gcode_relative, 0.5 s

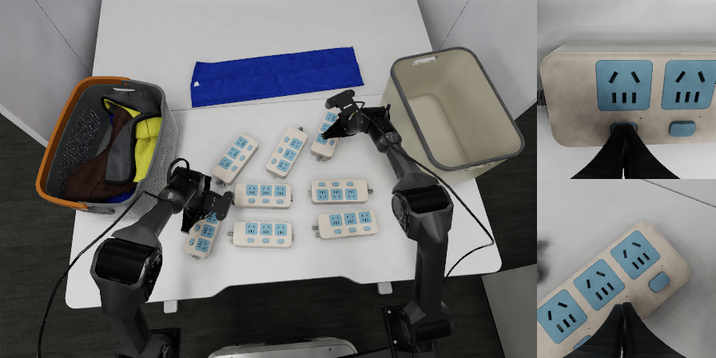R 565 -223 64, 43 16 -89, 37 -93 1, 0. L 341 203 42, -2 7 -100, -92 39 5, 0. Camera 39 21 1004, 37 -2 -93, -9 -100 -2

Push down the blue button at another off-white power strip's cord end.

T1 G91 G1 X-0.6 Y0.2 Z-2.8 A0.0 B0.6 C0.0 S0.0
T2 G91 G1 X0.0 Y-0.2 Z0.4
